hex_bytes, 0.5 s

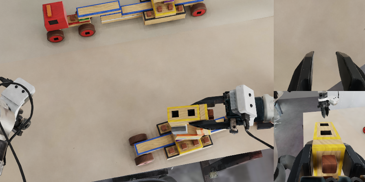R 118 655 166, -97 24 -3, -2 1 100, 31. L -285 806 190, 10 99 14, 82 0 -57, 30. Camera 929, 0 95 32, 100 0 0

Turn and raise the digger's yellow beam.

7EF8107DF7EB7FB80F431800800800800800800A2E
